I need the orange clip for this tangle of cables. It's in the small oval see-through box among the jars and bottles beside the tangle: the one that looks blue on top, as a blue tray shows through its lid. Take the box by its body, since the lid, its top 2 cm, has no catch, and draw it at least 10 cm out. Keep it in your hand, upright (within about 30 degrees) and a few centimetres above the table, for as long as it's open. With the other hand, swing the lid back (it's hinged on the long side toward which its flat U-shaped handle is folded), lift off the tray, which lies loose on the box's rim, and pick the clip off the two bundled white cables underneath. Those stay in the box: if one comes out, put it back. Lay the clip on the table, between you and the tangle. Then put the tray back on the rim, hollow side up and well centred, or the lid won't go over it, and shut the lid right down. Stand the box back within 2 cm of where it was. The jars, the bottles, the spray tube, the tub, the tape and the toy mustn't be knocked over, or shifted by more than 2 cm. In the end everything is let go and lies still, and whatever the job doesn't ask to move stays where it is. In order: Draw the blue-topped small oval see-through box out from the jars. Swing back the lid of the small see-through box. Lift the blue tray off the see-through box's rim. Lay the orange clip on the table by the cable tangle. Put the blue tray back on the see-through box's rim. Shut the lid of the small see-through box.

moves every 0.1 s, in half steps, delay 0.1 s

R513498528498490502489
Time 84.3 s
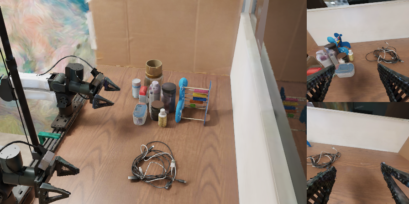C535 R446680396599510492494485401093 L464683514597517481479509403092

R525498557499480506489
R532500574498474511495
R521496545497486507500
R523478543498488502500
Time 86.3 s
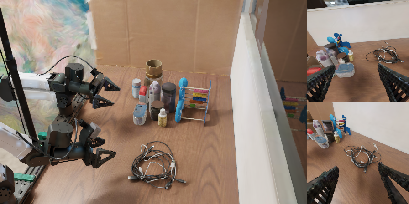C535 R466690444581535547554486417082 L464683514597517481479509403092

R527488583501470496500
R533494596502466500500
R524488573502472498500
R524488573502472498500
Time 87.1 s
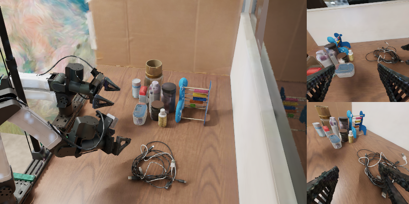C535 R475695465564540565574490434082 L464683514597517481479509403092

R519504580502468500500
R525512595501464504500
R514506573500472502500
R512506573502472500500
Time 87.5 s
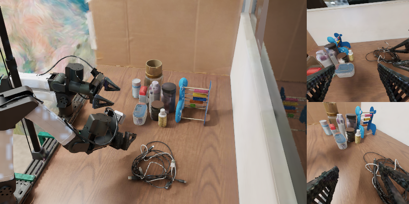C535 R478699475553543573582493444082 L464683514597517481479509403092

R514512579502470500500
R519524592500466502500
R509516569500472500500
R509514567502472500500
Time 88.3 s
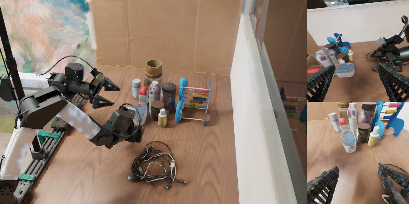C535 R484710494531547582594499465082 L464683514597517481479509403092

R505508556504478499500
R506510552504480499500
R501512546502480500500
R498508541502482498500
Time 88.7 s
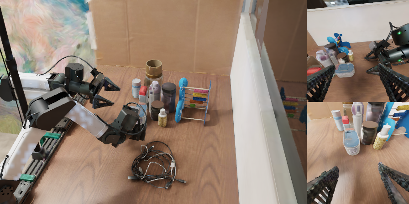C535 R485713501524548585596501472082 L464683514597517481479509403092

R500504538504484497500
R499502535504486497500
R499504533502488498500
R499504533502488498500
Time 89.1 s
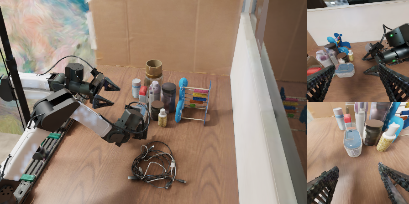C535 R486715504519548585597502477082 L464683514597517481479509403092

R499504533504486497500
R498502529504488497500
R495500521504490497500
R495498519502492498500
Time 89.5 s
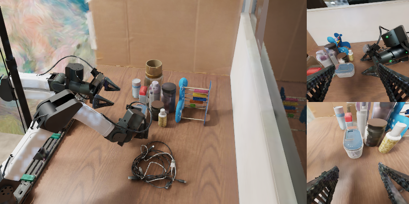C535 R486716506517548586598502480082 L464683514597517481479509403092

R495496519502494498500
R497494519504494497500
R497494517504494497500
R498496512502494498500
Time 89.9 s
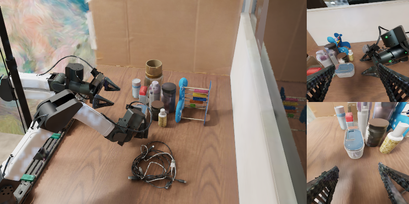C535 R486716507516548586598502481082 L464683514597517481479509403092

R499498508
R499500504
hold
hold
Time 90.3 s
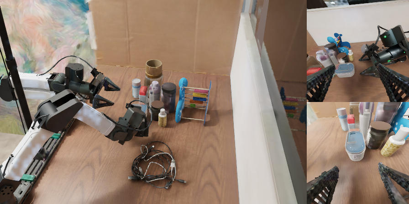C535 R486715508515547587599501483082 L464683514597517481479509403092

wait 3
R499516518502500500500
R497530535
R498536549
R502532550502504502500
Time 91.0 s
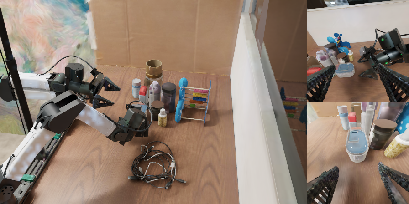C535 R485719512513547587599501485082 L464683514597517481479509403092

R512512535504508499500
R519500529504508499500
R522496527502508500500
R522498527500508500500
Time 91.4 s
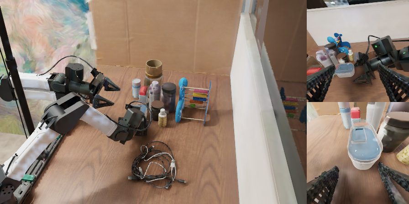C535 R484723519512546588599501486082 L464683514597517481479509403092

R515502516498508500500
R512506514498508502500
R514506512498508502500
R514506514498508502500
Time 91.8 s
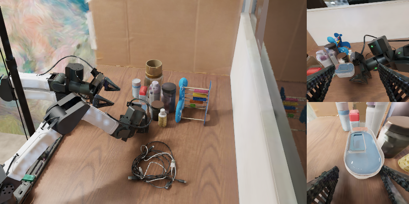C535 R486723523512545588599501486082 L464683514597517481479509403092

R512504514498506502500
R512504514500506500500
R512504512500506500500
R511504506498508500500
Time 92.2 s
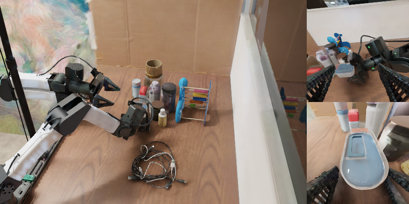C535 R486723525512545588599501486082 L464683514597517481479509403092

R511502502498508502500
R510500500498506502500
R512500500500506502500
R510500498500506500500
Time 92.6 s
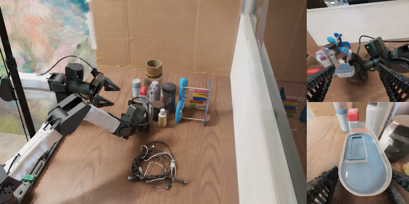C535 R487723526512546588599501486082 L464683514597517481479509403092

R510502496500506500500
R508500497
R506500497
R504500497
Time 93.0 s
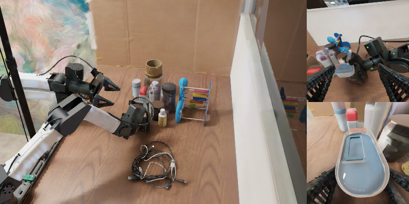C535 R487724526514546588599501484082 L464683514597517481479509403092

hold
hold
hold
R500504498
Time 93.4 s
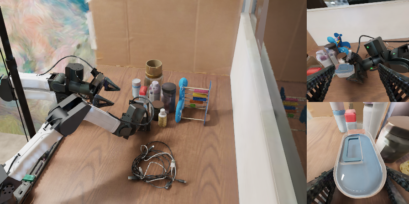C535 R488723526515545588599501483082 L464683514597517481479509403092

R498504498
R498504498
R498504498
R498504498
R498504498
R498504498
R500504498
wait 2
R500502498500500500495
R500502498500500500495
R500502498498500502491
R500498500500500500491
R500498500500500500491
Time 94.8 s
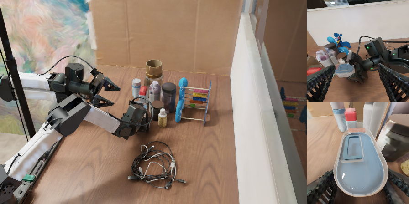C535 R488724526515546588599501483072 L464683514597517481479509403092

R500498500500500500491
R500498500500500500491
R500498500500500500491
R500498500500500500491
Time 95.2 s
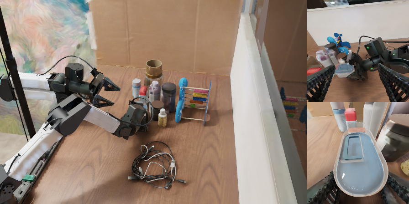C535 R488724526515546588599501483058 L464683514597517481479509403092

R500498500500500500495
R500498500500500500495
R500498500500500500495
R499488494500500500506
R498476486
R492468465 L497490496494492513495
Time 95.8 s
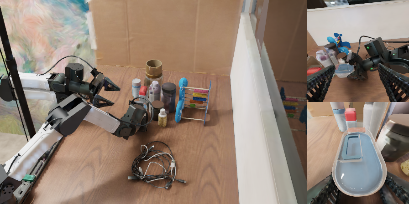C535 R487724526515546588599501483056 L464683514597517481479509403092

R488458447 L493482493490484524495
R491450431 L491464497485474531491
R498442421 L495446509482464527491
R499436417505500493500 L499444516480458527492
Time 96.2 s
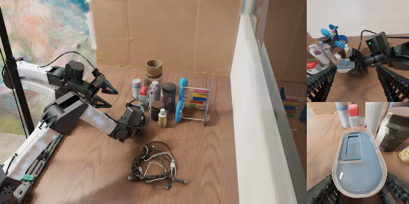C535 R483724518513549586598504483057 L461684510593533481479503402083

R499432417507502491500 L499448516480456527500
R502432447508500489500 L503456518482464515500
R500428449510502486500 L504458512481466511500
R497428442512504486500 L501464508484468517500
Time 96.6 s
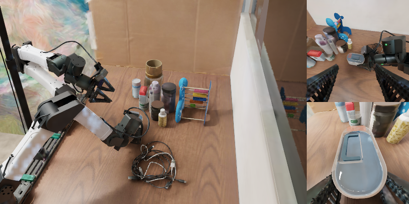C535 R482723504515551585598506479056 L460679511588548492495494400077

R497430442510504488500 L502464500484474517500
R500432435510506488500 L503462495482472515500
R497434430510508486500 L501464492482472517500
R494438438510506486500 L504466489484476515500
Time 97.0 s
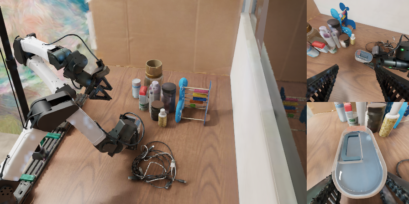C535 R479721493520551584596506474056 L459677510580560499507489401077

R490440437508508487500 L507468479482474515500
R486442435508508487500 L503470469483474519500
R485446444508506487500 L505470467482476515500
R485448442508508487500 L508474460480472515500
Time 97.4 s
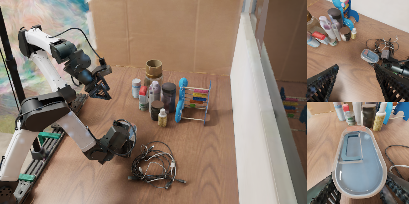C535 R475719481526550583594506467056 L458675506570571504519486403077

R476452437508508487500 L507478454481472519500
R480456449506506489500 L509480456482476515500
R480458449506508489500 L507486452480476517500
R473458448506508487500 L502488447481476523500
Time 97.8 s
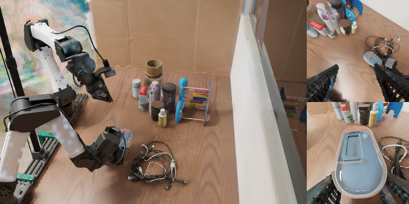C535 R470718471531550581592505462056 L458674500560580508532485407077

R476460453506506489500 L504484451480480517500
R476462451506508489500 L504490447481478519500
R471464446506508487500 L499492443481478523500
R474466453506508489500 L502492447483482521500
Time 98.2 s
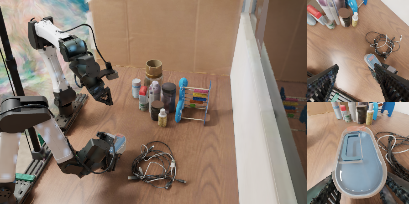C535 R464717462536549579590505456056 L458673494548587509544484412077

R474468451504508489500 L499498445481480523500
R469468446504508489500 L497498444482478525500
R474470453504506489500 L498498450483482521500
R474468453506504487500 L496506436483480523500
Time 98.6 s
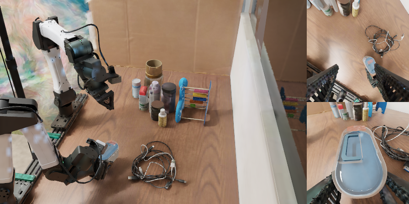C535 R457717452541550576586505450056 L459674486536593507555485418077

R470470450506506487500 L492510422482480527500
R473472456504504487500 L494512426484482525500
R471474456504504487500 L490520425484480527500
R468474452504504485500 L487520421484480527500
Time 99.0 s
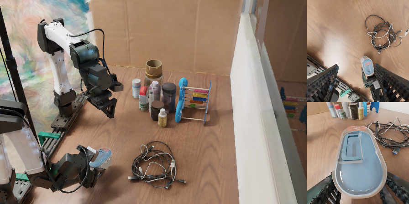C535 R451716443546549574583505444056 L459676476523597503564487425077

R469478456504502487500 L488520423486482525500
R482478478504498489500 L486526423486480527500
R493478497502494489500 L486524425486480527500
R498480502502494489500 L486522425486482527500
